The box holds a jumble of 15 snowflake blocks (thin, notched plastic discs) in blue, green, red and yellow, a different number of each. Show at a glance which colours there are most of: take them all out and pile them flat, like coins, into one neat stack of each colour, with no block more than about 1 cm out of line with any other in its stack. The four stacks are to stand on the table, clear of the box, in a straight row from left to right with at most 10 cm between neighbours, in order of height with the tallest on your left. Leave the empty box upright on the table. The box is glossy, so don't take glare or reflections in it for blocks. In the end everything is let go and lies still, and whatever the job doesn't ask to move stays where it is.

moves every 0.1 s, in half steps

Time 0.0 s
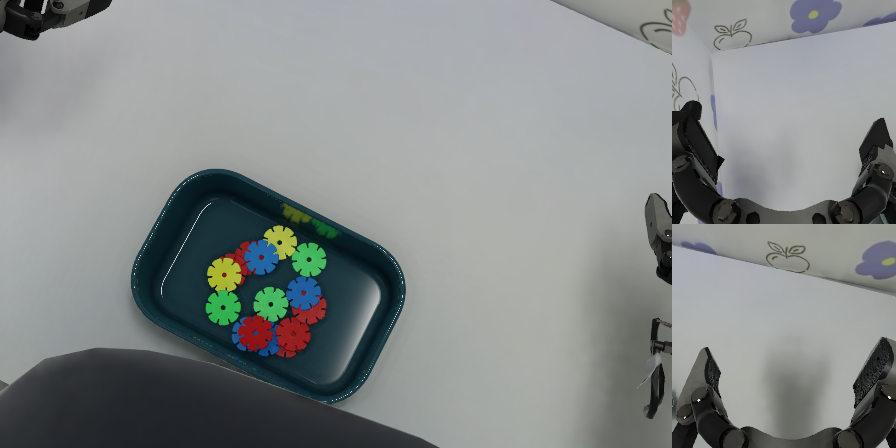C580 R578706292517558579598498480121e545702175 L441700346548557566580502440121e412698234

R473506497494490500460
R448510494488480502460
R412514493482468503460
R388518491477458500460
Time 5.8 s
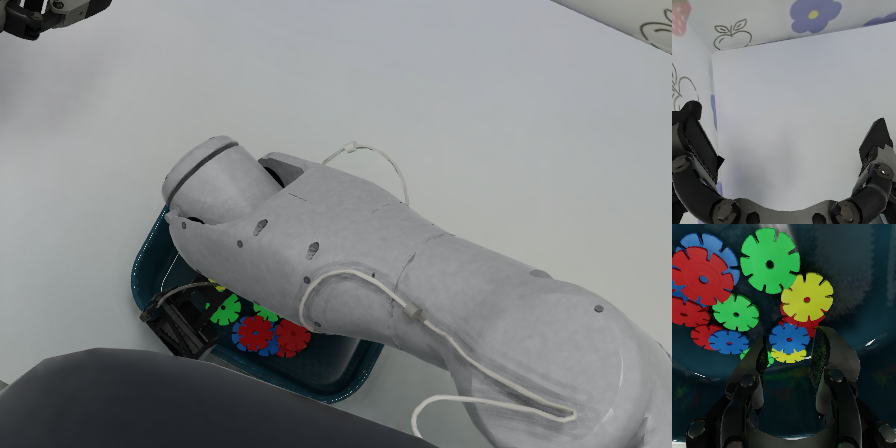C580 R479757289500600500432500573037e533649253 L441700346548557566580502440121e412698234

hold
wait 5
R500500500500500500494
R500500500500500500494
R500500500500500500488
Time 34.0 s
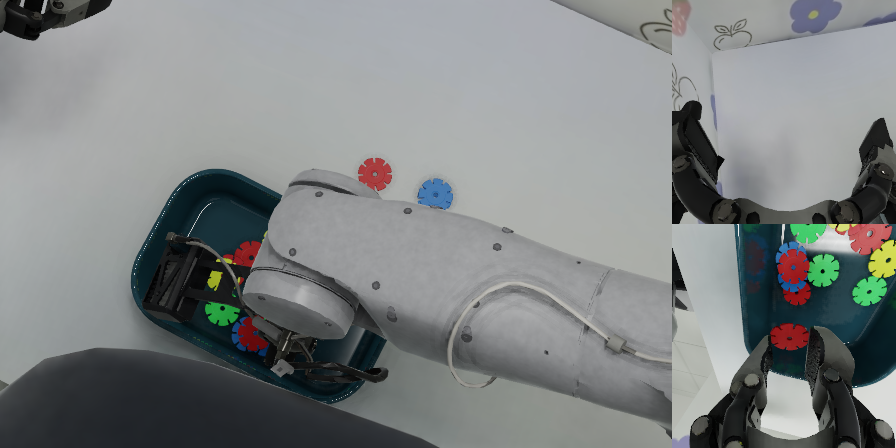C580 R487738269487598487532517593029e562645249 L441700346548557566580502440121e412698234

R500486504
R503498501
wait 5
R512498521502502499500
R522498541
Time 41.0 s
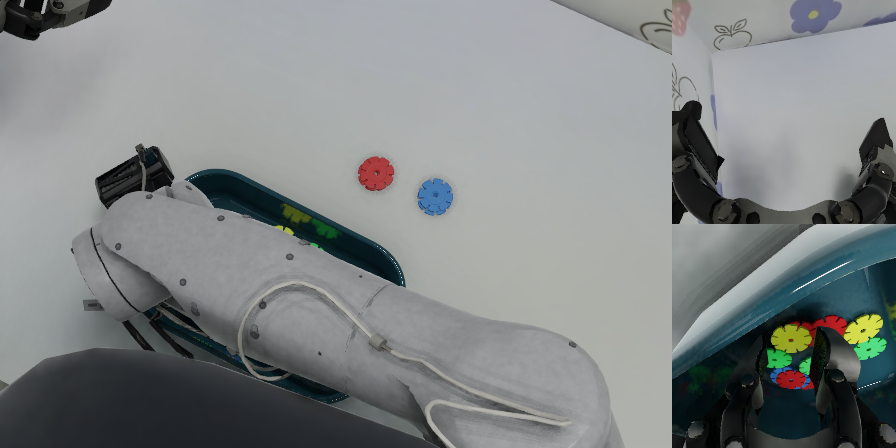C580 R469757285508599506586490549038e528664247 L441700346548557566580502440121e412698234

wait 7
R501500502498500501494
R501500502498500501494
R501500502500500500488
R500500500500500500488
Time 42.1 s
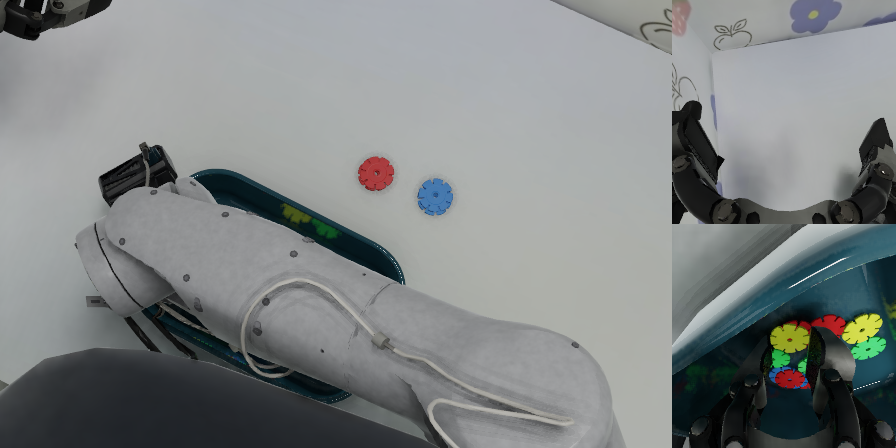C580 R470757285508600505587491549030e528664247 L441700346548557566580502440121e412698234

R500500500500500500488
R500500500500500500494
R500500500500500500494
R500482500500500500494
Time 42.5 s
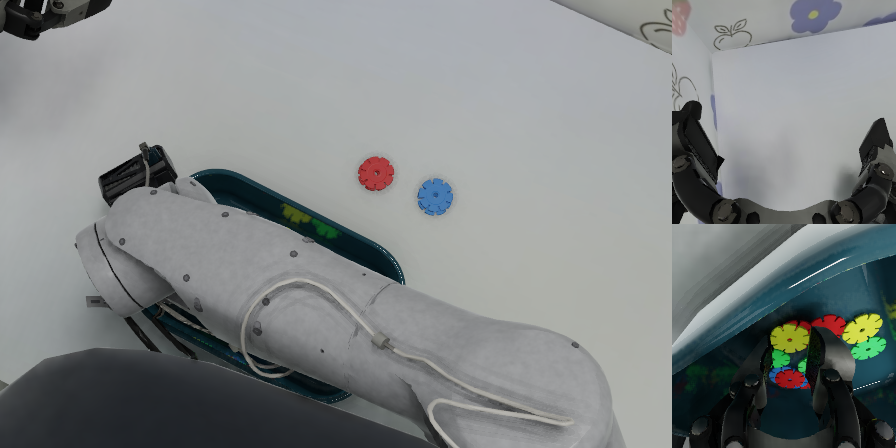C580 R470757285508600504587491549030e528663248 L441700346548557566580502440121e412698234

R498462501500500500504
R500428504
R500406504
R499412509
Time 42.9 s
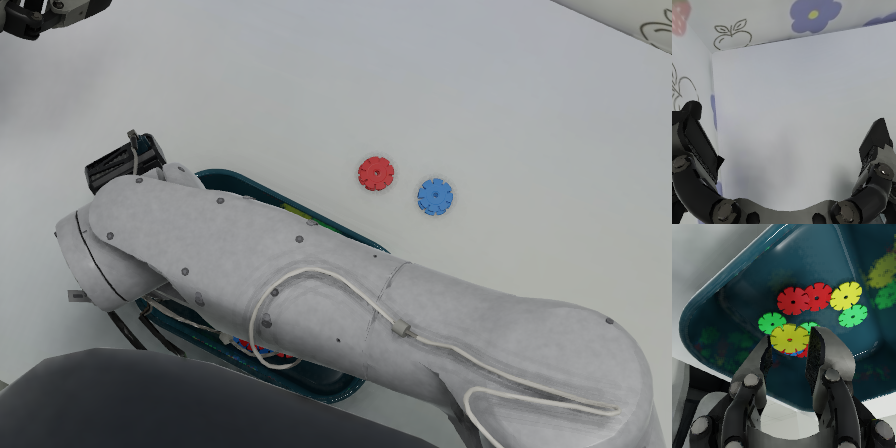C580 R469745284508600503587491549030e532657250 L441700346548557566580502440121e412698234

R501428508
R502462506
R502488506
hold
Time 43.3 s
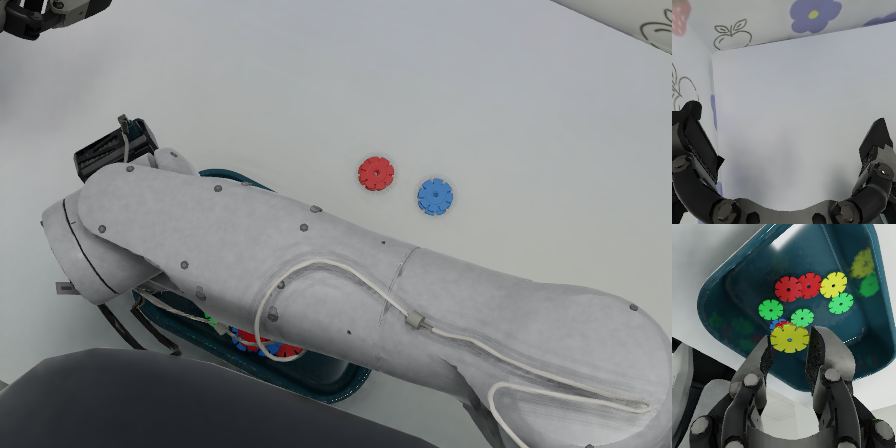C580 R469736285508600504587491549030e535652252 L441700346548557566580502440121e412698234

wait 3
R520488503
R540476504
R586480512
R624490517499500503500
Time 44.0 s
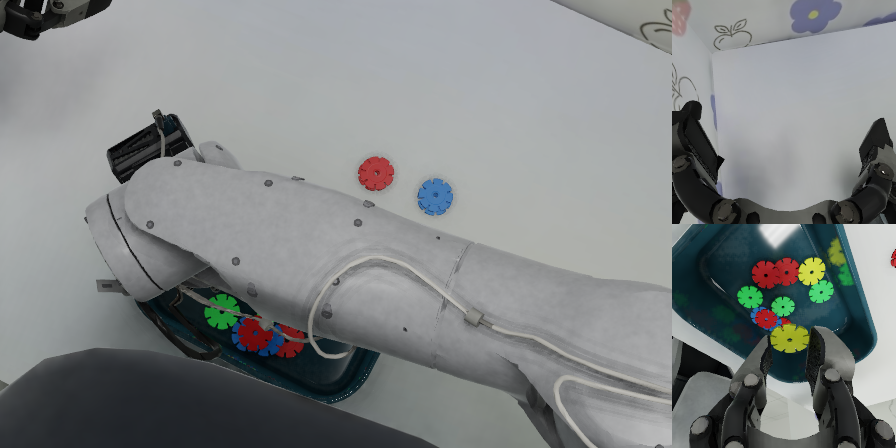C580 R477733285508600504586491550030e542650253 L441700346548557566580502440121e412698234

R649502521e624472479
R655506521497504503500e618472468
R657510520497502503500
R659512519497504503500
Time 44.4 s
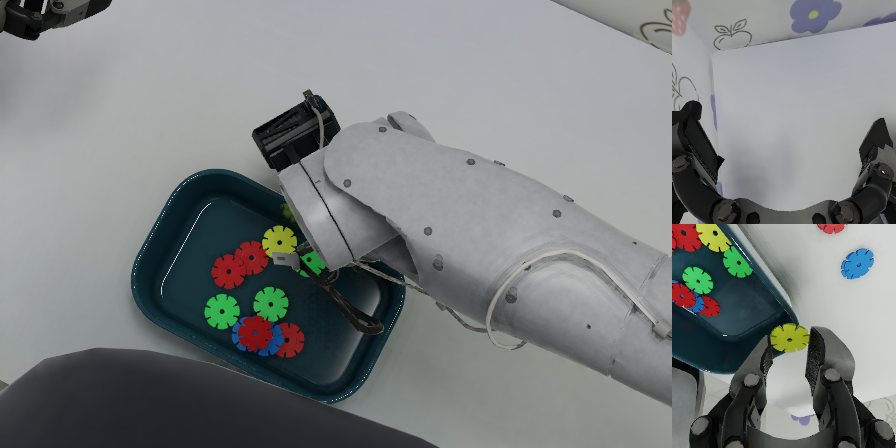C580 R507734289505600502586495551030e566646247 L441700346548557566580502440121e412698234

R656514516495504504500
R654516517495504504500
R648528517497504503500
R639540516
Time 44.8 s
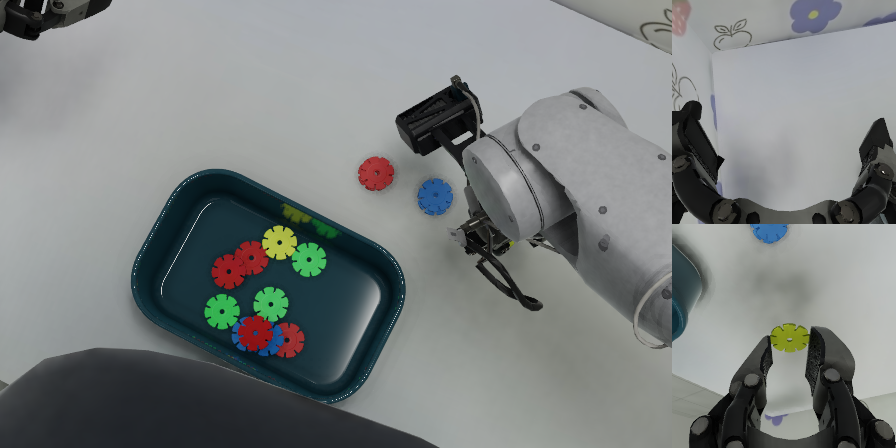C580 R540738293501600499586500551030e582645236 L441700346548557566580502440121e412698234

R606560509
R574576502498504501500
R537578497
R520572497
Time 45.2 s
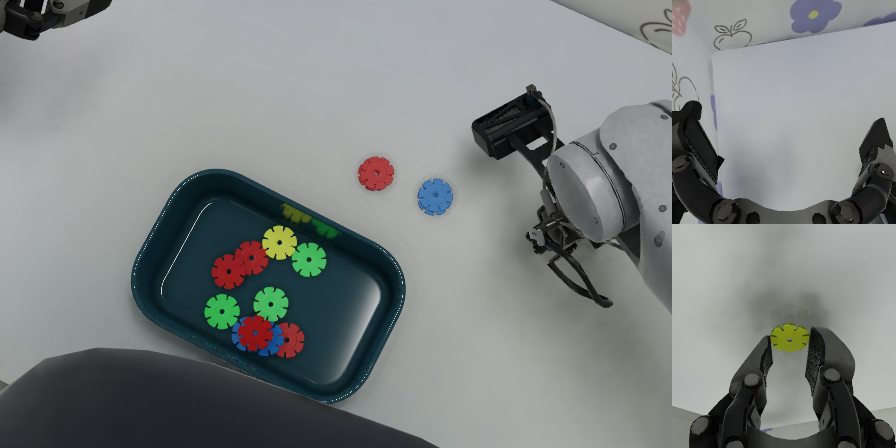C580 R554752294501600499587500549030e583650233 L441700346548557566580502440121e412698234

R501554497
R497540497e485534499
R496522500e490524497
R490510497
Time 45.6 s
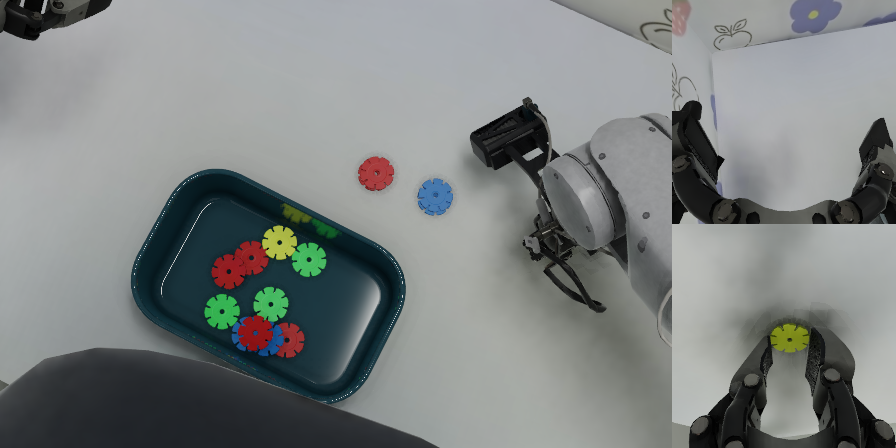C580 R554759294501600499587500549030e581655233 L441700346548557566580502440121e412698234

R494502500
R496500500
R496500500
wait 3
R498500501500500500514
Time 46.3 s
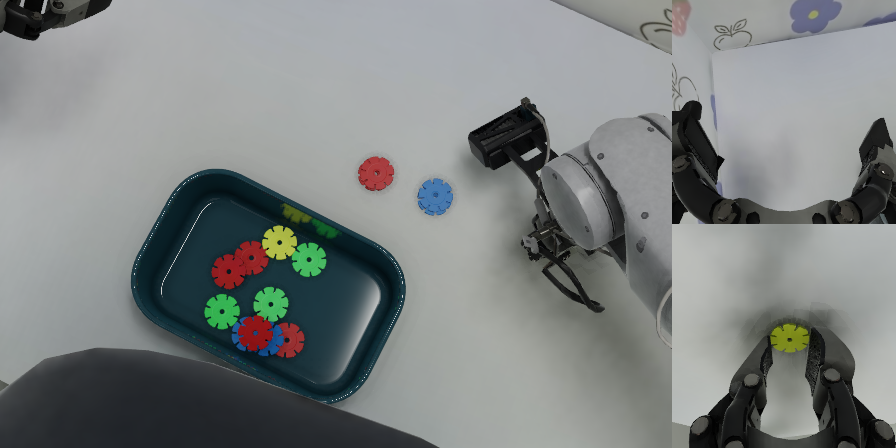C580 R554759294500600499587500550032e581655233 L441700346548557566580502440121e412698234

R498500501500500500508
hold
hold
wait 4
R497474499
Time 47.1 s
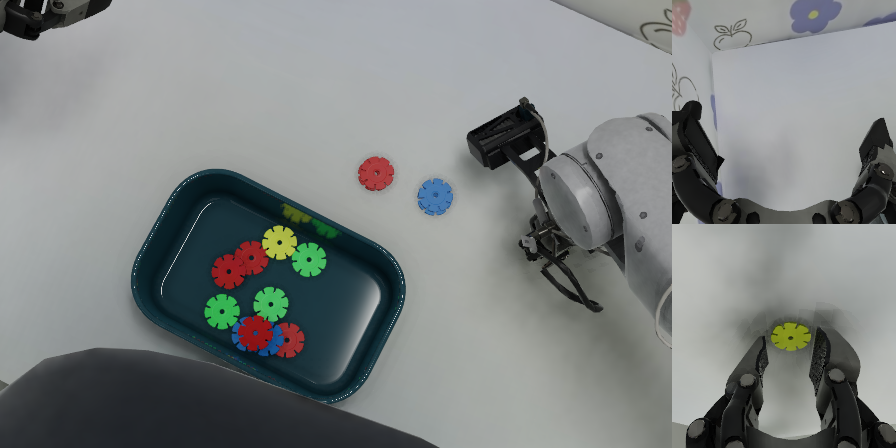C580 R553759294500600498587500550038e581655233 L441700346548557566580502440121e412698234

R496448500
R469412503
R444392500
R399414498504498499500
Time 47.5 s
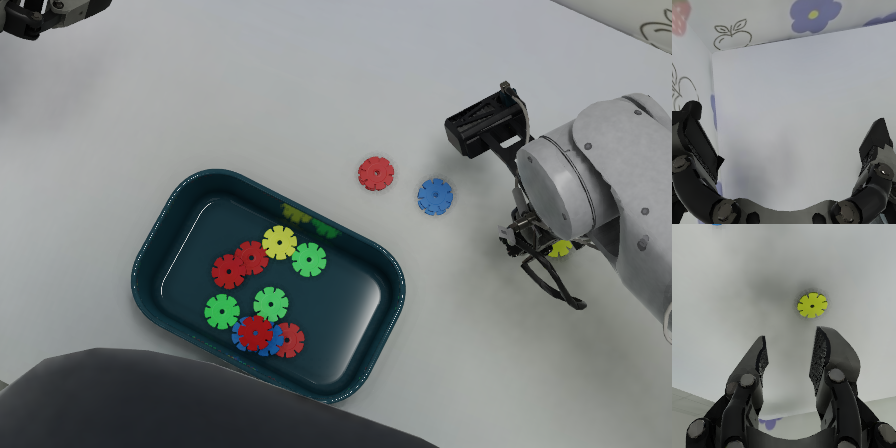C580 R547744292501600497587501549038e584648233 L441700346548557566580502440121e412698234

R374444494505498496500
R351474486504494499500
R348486487506494498500
R347496485503496497500
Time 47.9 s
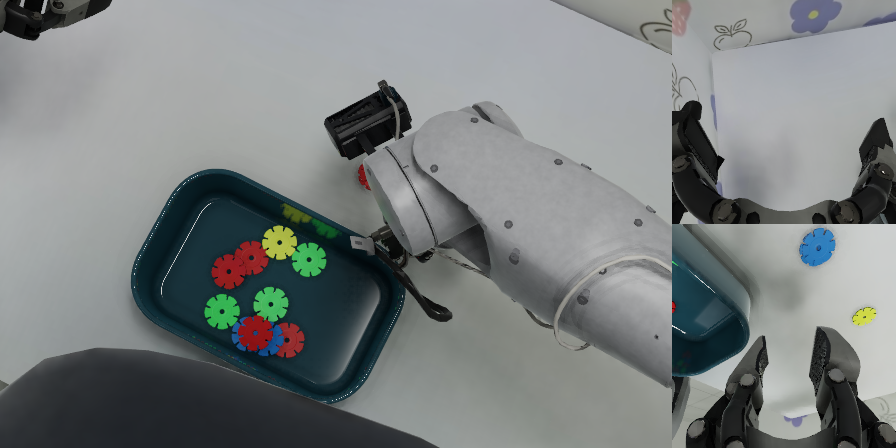C580 R517737291505600501588495548038e571648243 L441700346548557566580502440121e412698234

R344500482503494497500
R346504483503496497500
R348508482503496497500
R357526483
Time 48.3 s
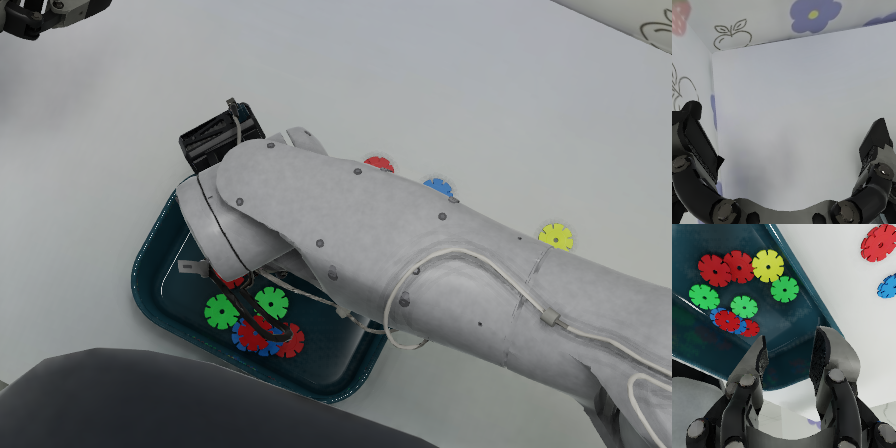C580 R487738288507600504587492548038e550652250 L441700346548557566580502440121e412698234

R367540482
R411560486
R448574492
R481566494
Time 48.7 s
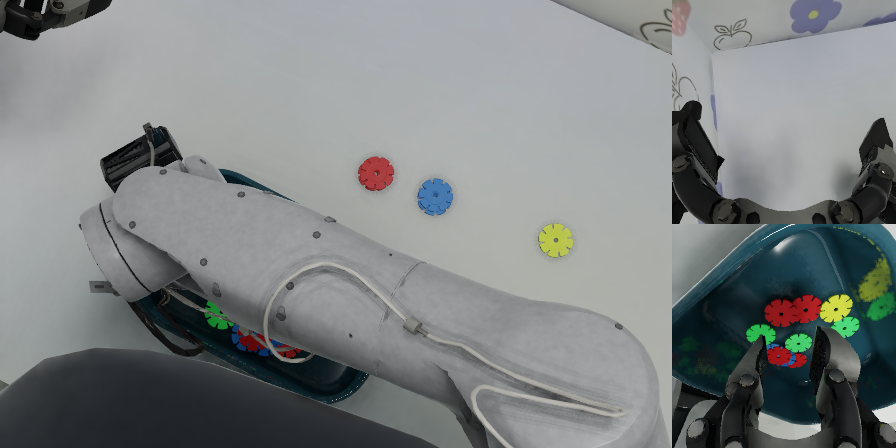C580 R472750286507600504587492549038e533659250 L441700346548557566580502440121e412698234

R492548495
R497524497
R499508498
hold
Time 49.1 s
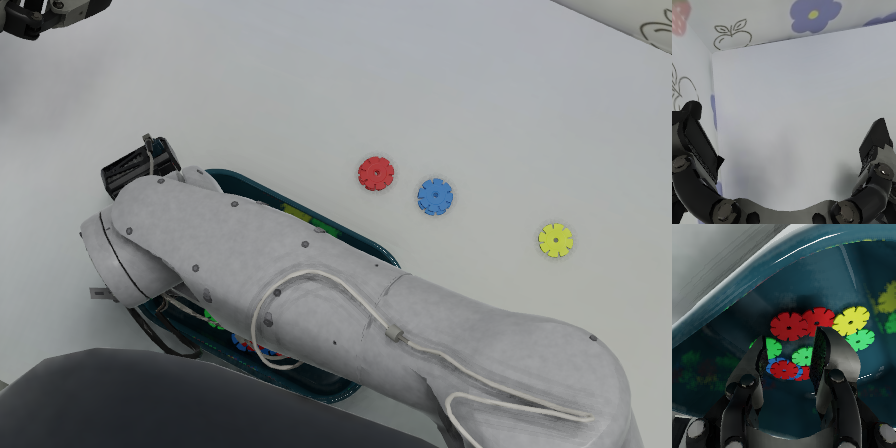C580 R471754286507600504587492549038e530662248 L441700346548557566580502440121e412698234

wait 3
R503506501
R501510502502500499500
R500512500
R499512498
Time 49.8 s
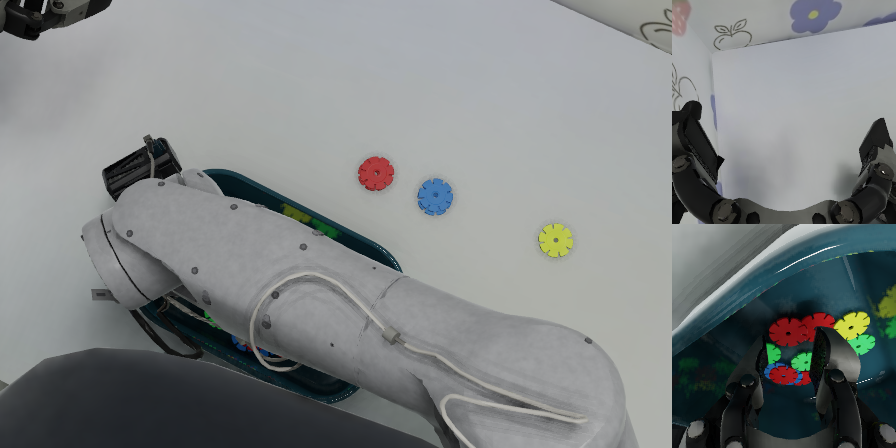C580 R471756286508600505587491549038e529663248 L441700346548557566580502440121e412698234

R501510497
R501510497
R500508500
R500506500
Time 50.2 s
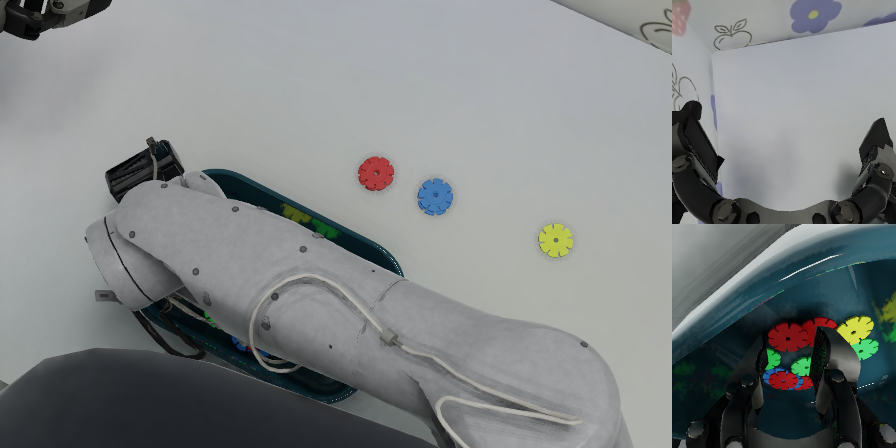C580 R471757286508600505587491549038e529664247 L441700346548557566580502440121e412698234

hold
R499504498
hold
R500500500
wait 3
R500500500500500500494
R500500500500500500494
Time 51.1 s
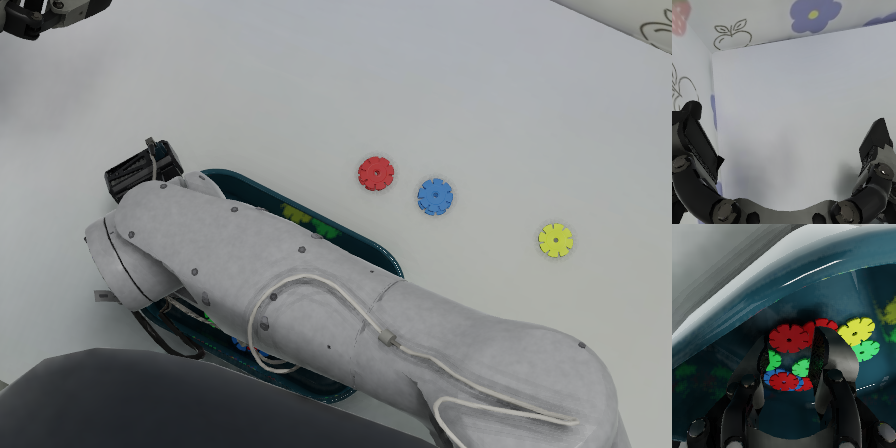C580 R471758286508600505587491549034e529664247 L441700346548557566580502440121e412698234

R500500500500500500488
R500500500500500500488
R500500500500500500488
R500500500500500500494
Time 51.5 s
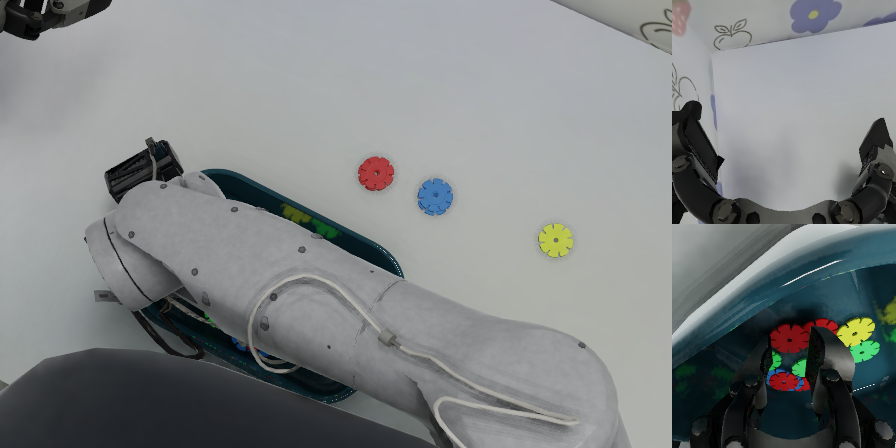C580 R471758286508600505587491549030e529664247 L441700346548557566580502440121e412698234

R500500500500500500494
R500482500500500500494
R500462500500500500504
R501428504
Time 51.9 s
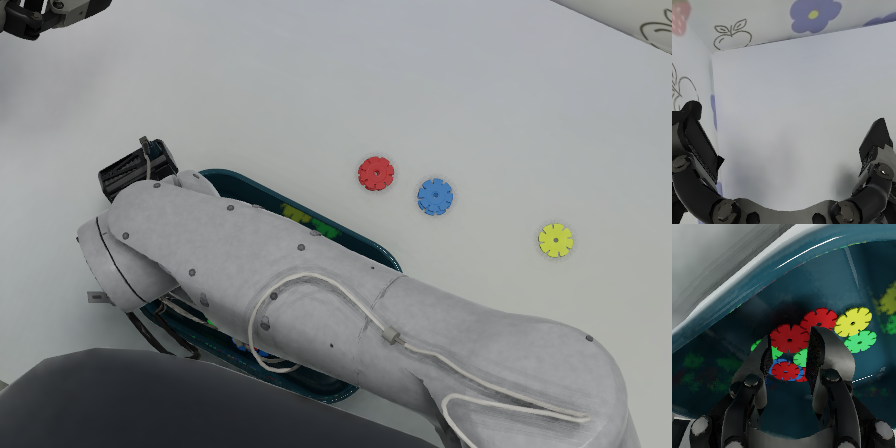C580 R470754285508600504586491550030e530662248 L441700346548557566580502440121e412698234

R504404505
R503408507
R505426507
R504460505
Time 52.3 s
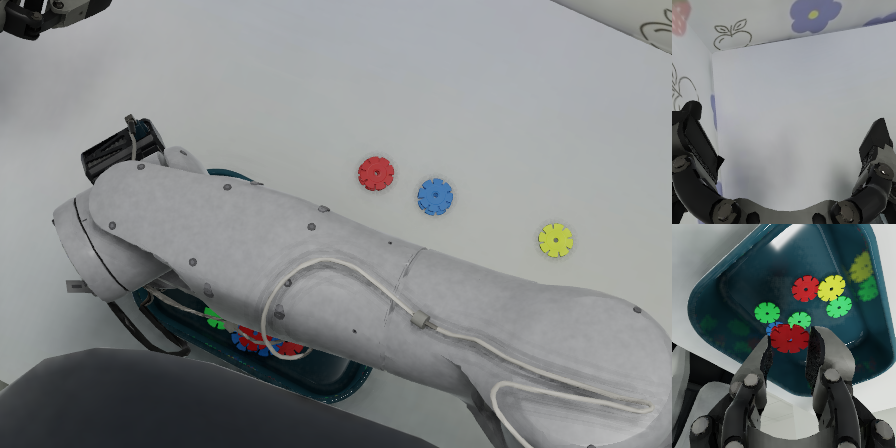C580 R470737286507600505586491550030e534653252 L441700346548557566580502440121e412698234

R504486505
R504498500
hold
hold
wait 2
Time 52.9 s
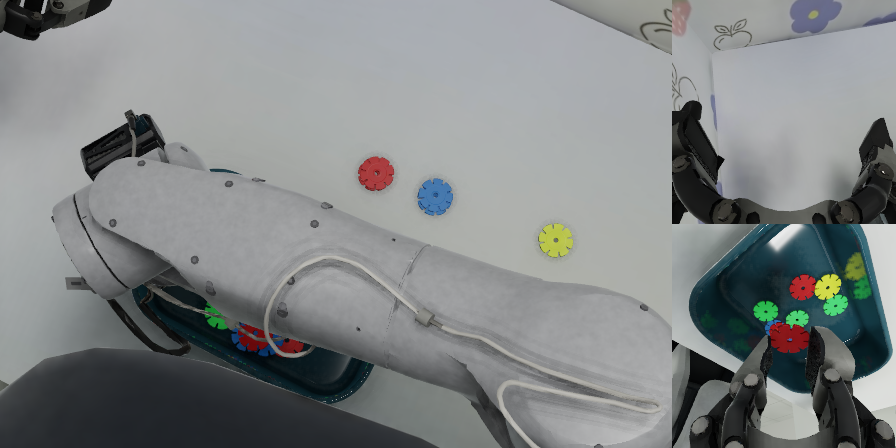C580 R471736286508600505586491550030e536652252 L441700346548557566580502440121e412698234

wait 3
R518500513
R535502525
R568502549499508503500
R591502566498514505500
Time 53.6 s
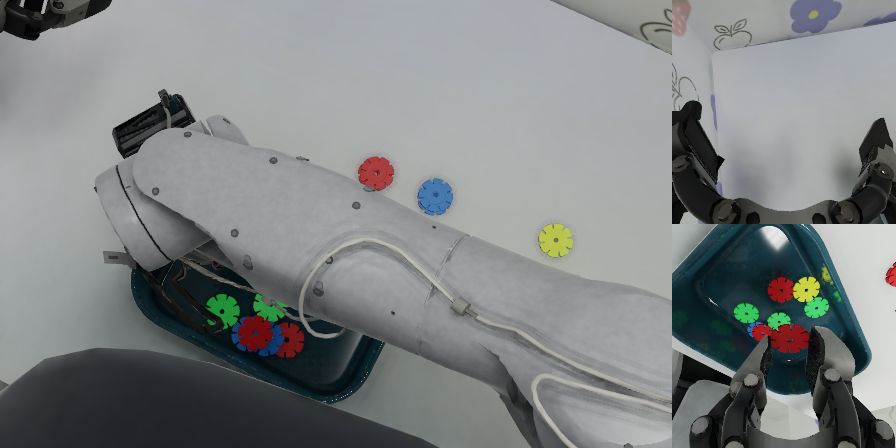C580 R480736292506600503587493548030e541652252 L441700346548557566580502440121e412698234

R613502579498522507500
R618504580499524509500
R607522573499522509500
R594540563498520507500
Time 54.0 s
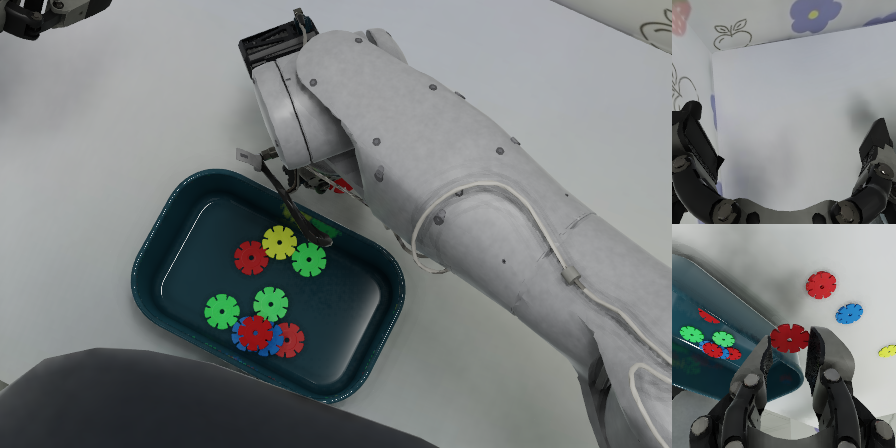C580 R499737306501600502593498537030e551652250 L441700346548557566580502440121e412698234

R560564535497512503500e492524495
R532578518498506501500e473532495
R510574503
R499564498
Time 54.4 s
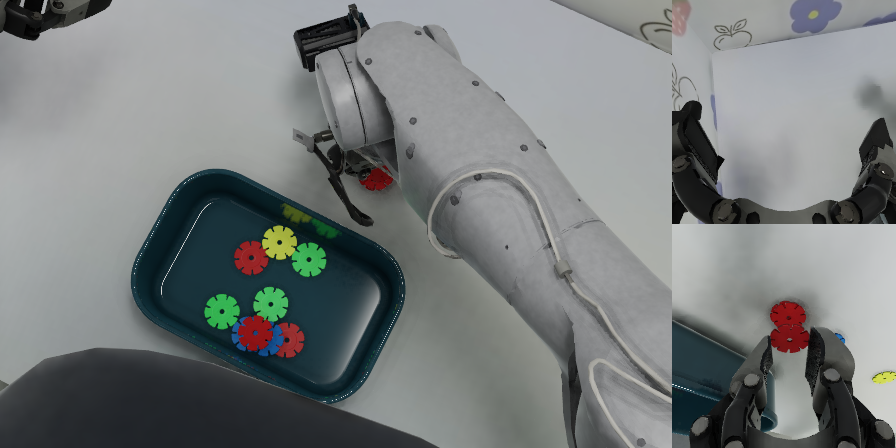C580 R508751312499600501595500531030e547658249 L441700346548557566580502440121e412698234

R495546498
R494536496
R495518498
R495508498
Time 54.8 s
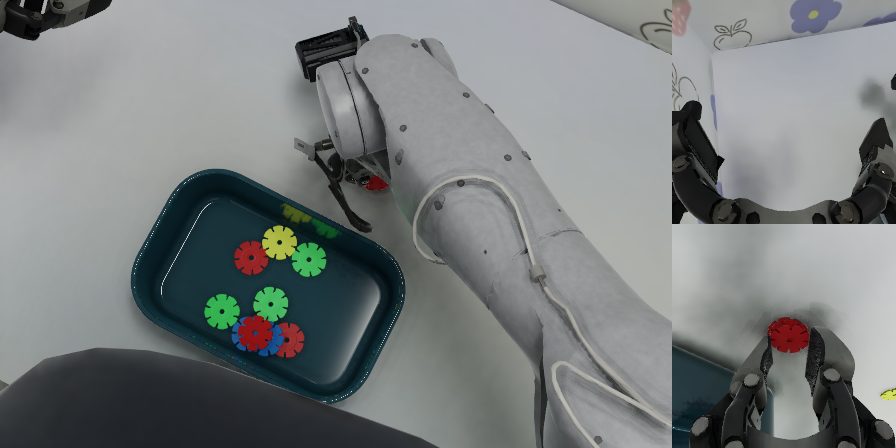C580 R508757312499600501595500531030e543661248 L441700346548557566580502440121e412698234

R496502500
R496502500
R496502500
R495502498
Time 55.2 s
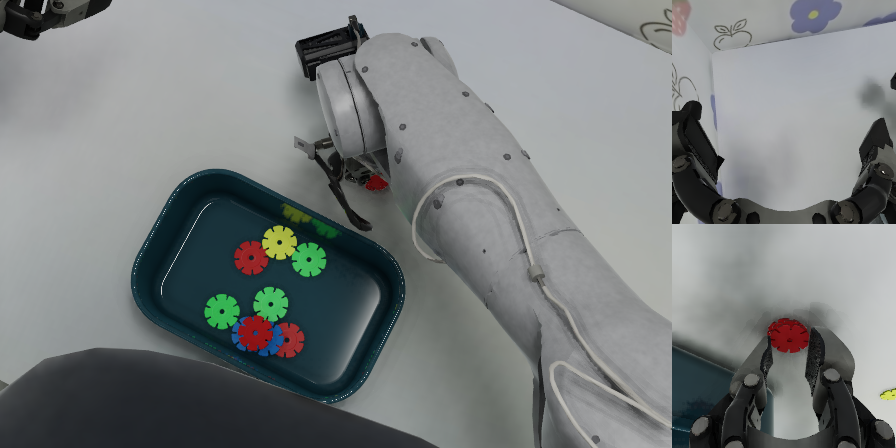C580 R508757312499600501595500531030e543661248 L441700346548557566580502440121e412698234

R495502498
R497502497
hold
hold
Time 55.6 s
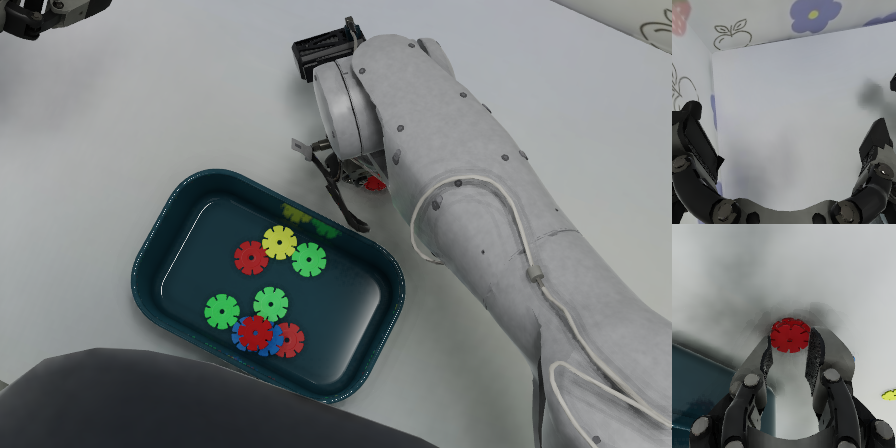C580 R508757311499600501595500531030e543661248 L441700346548557566580502440121e412698234

hold
hold
R500502500500500500514
R500502500500500500508
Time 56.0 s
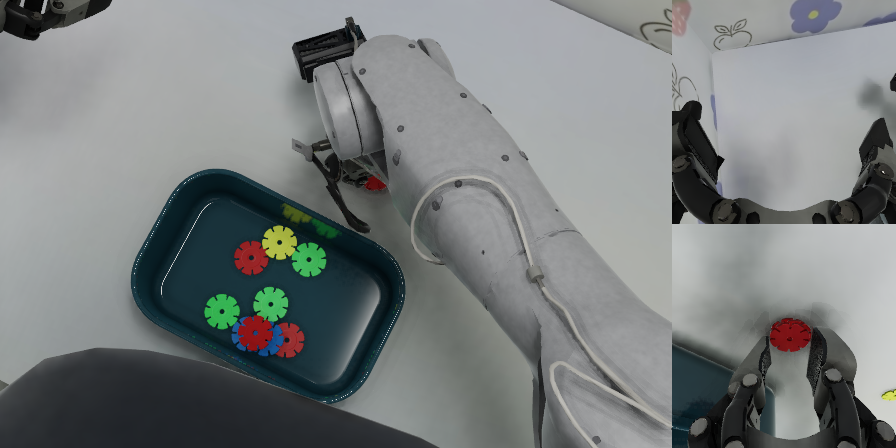C580 R508758311499600501595500531036e543661248 L441700346548557566580502440121e412698234

hold
hold
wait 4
R497472499
R495446498
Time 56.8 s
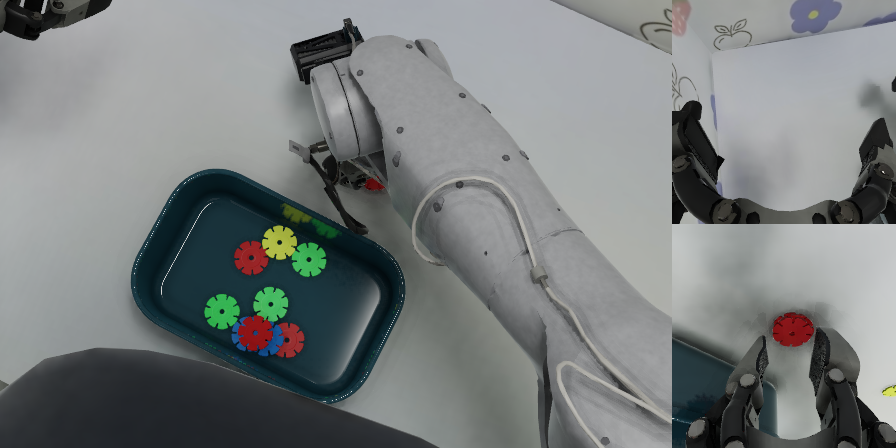C580 R507755311500600500595500531038e545660249 L441700346548557566580502440121e412698234

R482408487501506502500
R469384473498510501500
R430412445498510501500
R405450425498512501500
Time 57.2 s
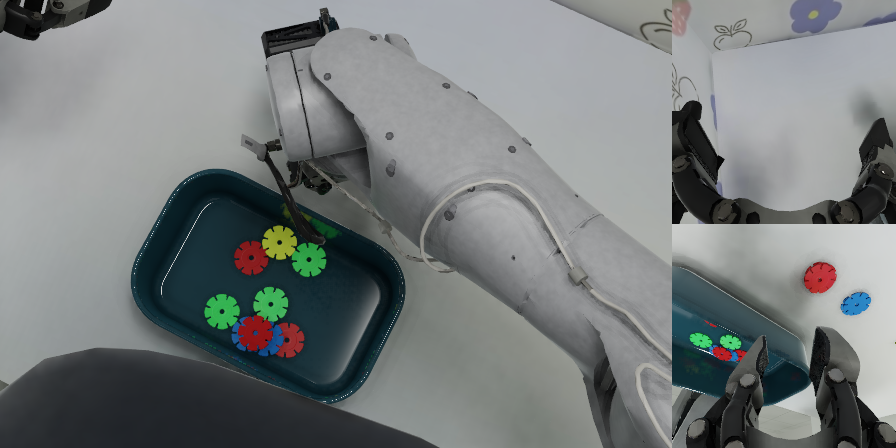C580 R498738303500600500598500522038e551653250 L441700346548557566580502440121e412698234

R389486403494512502500
R384500403494514502500
R389526405494510502500
R398544412496506501500
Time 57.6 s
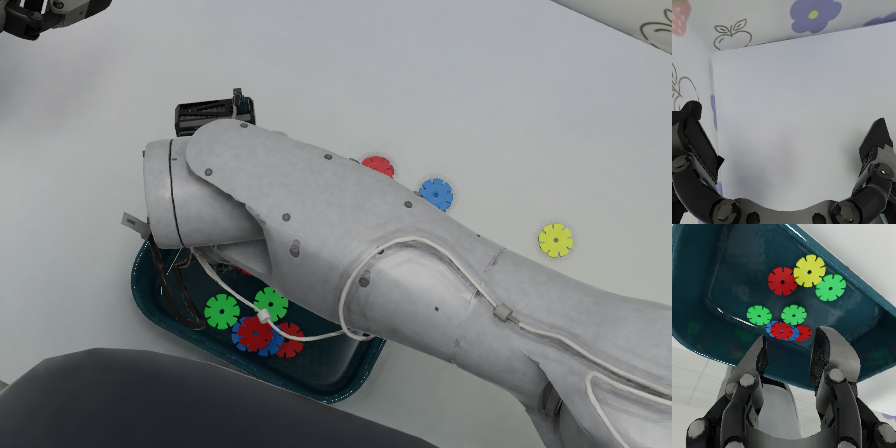C580 R476740285499600496599501513038e544658249 L441700346548557566580502440121e412698234

R434564437
R464576460
R488564481e479554474
R494546485e486548473
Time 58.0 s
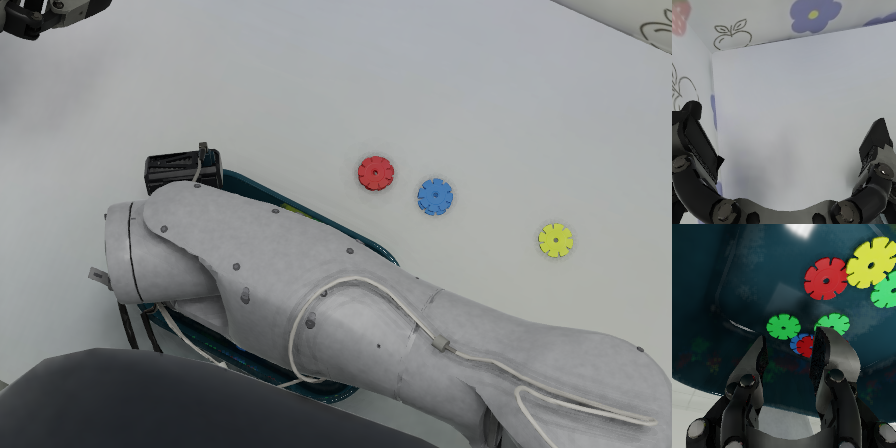C580 R470753278500600497599500512038e537666246 L441700346548557566580502440121e412698234

R491522488
R498506494
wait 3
R497504499
R497508499
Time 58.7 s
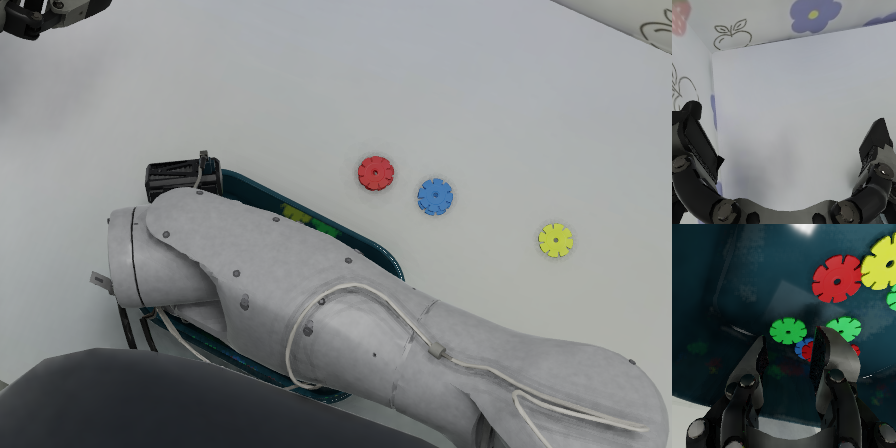C580 R469755277499600496599501512038e536669244 L441700346548557566580502440121e412698234

R499510496
R499512498
R499512498
R499510498
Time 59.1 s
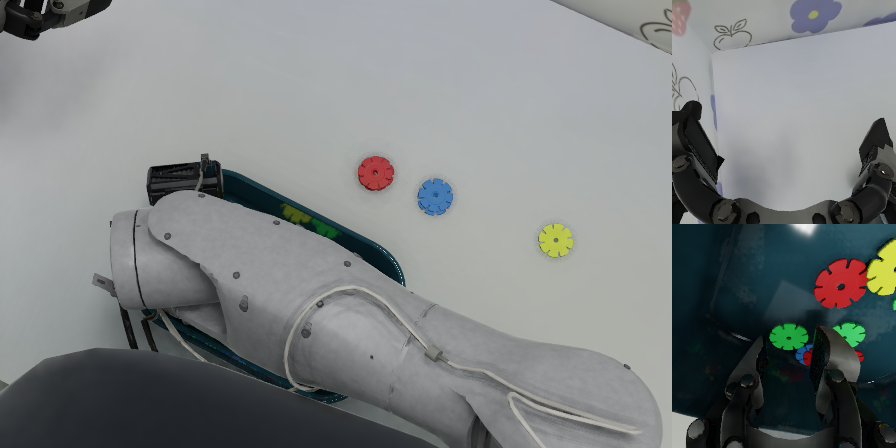C580 R469757277499600496599501511038e535670244 L441700346548557566580502440121e412698234

R499506498
R499506498
R500504500
R500504500
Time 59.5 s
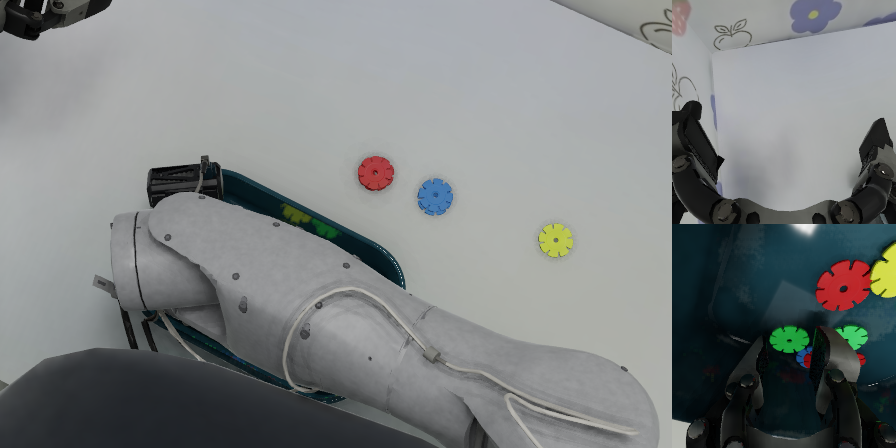C580 R469758277499600496599501512038e535671244 L441700346548557566580502440121e412698234

Re498510494
Re498510494
R496500495
hold
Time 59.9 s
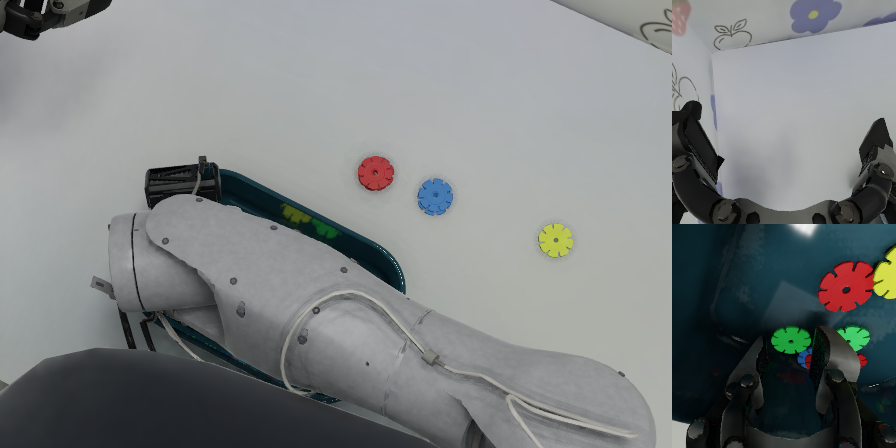C580 R469758277499600496599501512038e535672243 L441700346548557566580502440121e412698234

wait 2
R502502499498502501494
R502502499498502501494
R503500501500500500488
R502500499500500500488
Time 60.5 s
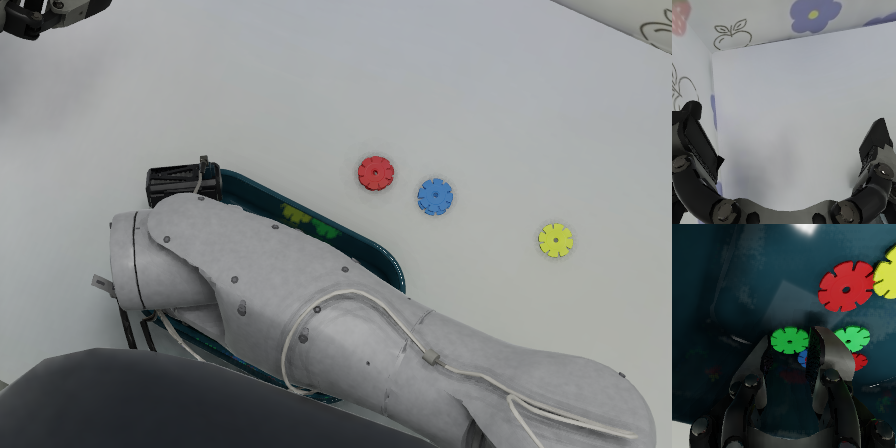C580 R469758277499600496599501511030e535672243 L441700346548557566580502440121e412698234

R502500499500500500488
R503500501500500500494
R503500501500500500494
R504482505500500500494
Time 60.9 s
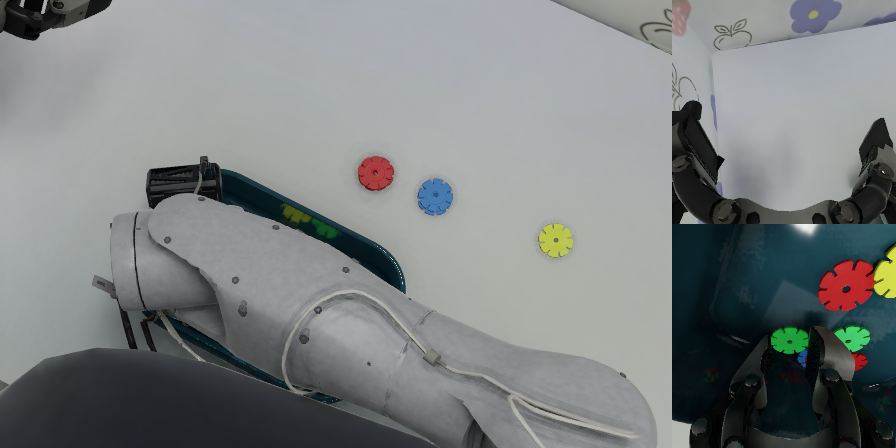C580 R469758277499600496599502511029e535672243 L441700346548557566580502440121e412698234

R505462507500500500504
R507426519
R509402524
R508408527
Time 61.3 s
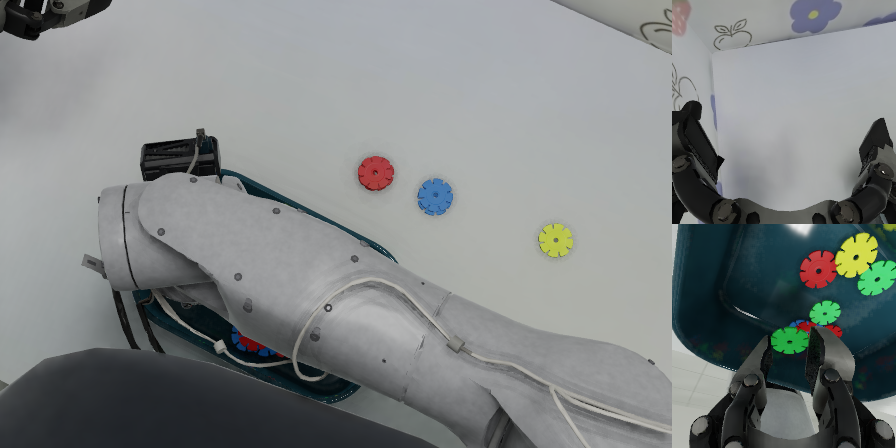C580 R471743280501600496599500513030e538668245 L441700346548557566580502440121e412698234

R500426511
R498460505
R505486509
R503498501
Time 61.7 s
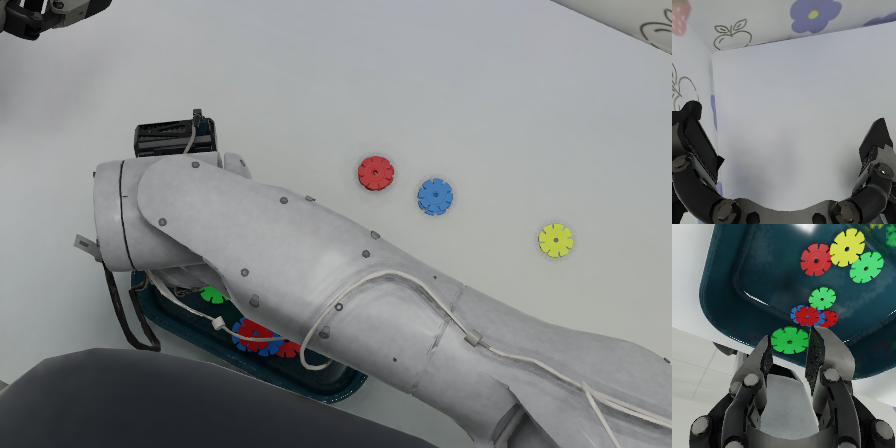C580 R470736281498600495599502512030e539667245 L441700346548557566580502440121e412698234

R503500501
hold
R522488507
R541476512
R590482530502500499500
R626496540
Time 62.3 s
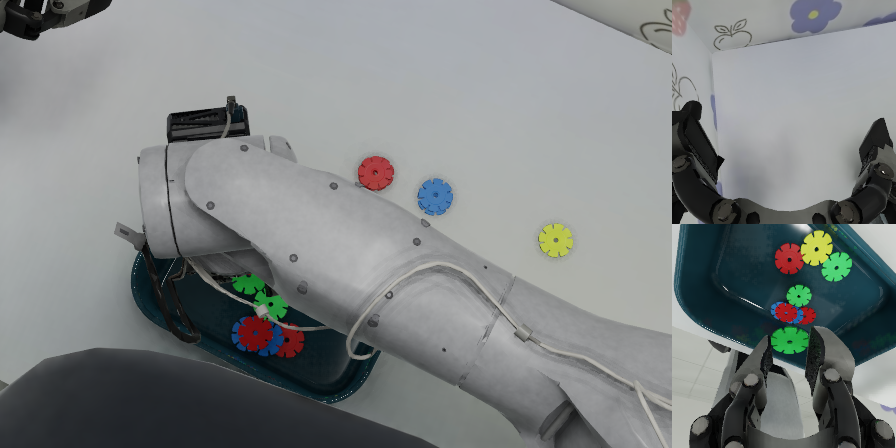C580 R482733284498600495599503514030e549664246 L441700346548557566580502440121e412698234

R650508546501502497500e601474483
R652512545501500497500e595468481
R659514547503498497500
R656516544
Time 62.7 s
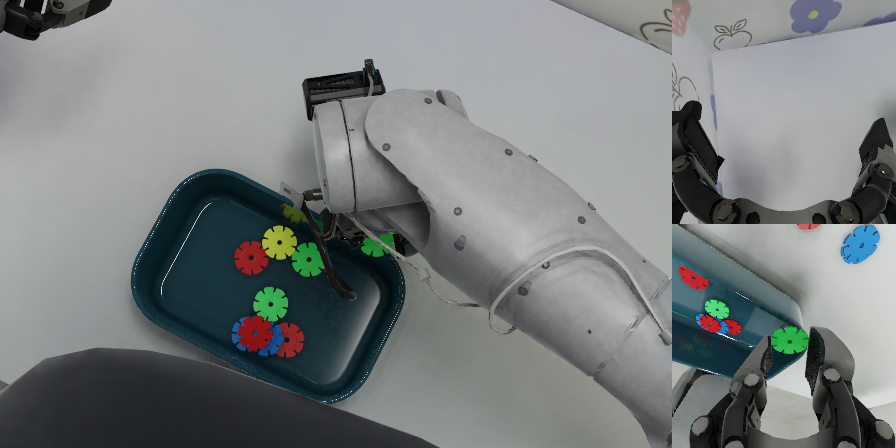C580 R511736292498600495599502517030e566660241 L441700346548557566580502440121e412698234

R646528541499502498500
R639538540e542482482
R605560529e520494490
R581574521
